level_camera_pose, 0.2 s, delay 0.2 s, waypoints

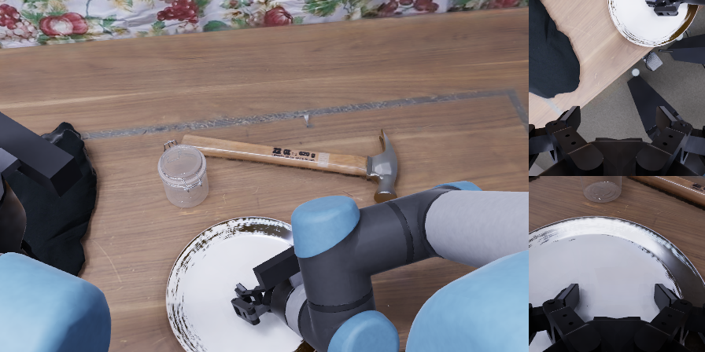R 3 778 344, -37 71 60, 85 0 53, 85. L -227 482 198, 0 100 -3, 83 -2 -55, 85. Camera 793, 0 82 57, 100 0 0
R501695336463571560585500553085 L443620300500600497583498445085

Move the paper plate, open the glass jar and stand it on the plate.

R501694336463570561585500552085
